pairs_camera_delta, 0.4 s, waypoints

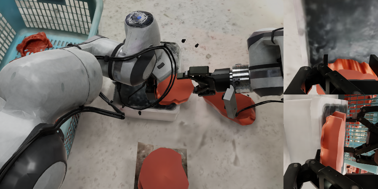R 128 -35 948, -92 7 38, -37 -46 -81, 88. L 45 -23 979, 15 47 87, 10 -88 46, 73. Camera 954, 0 -46 -89

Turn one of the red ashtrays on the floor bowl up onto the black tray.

R: position x=-6 y=-4 z=-16 rotation rx=-0.5 ry=-0.1 rz=-0.9 grip=-36 | L: position x=-10 y=-7 z=-13 rotation rx=-0.3 ry=-0.8 rz=-0.4 grip=+12
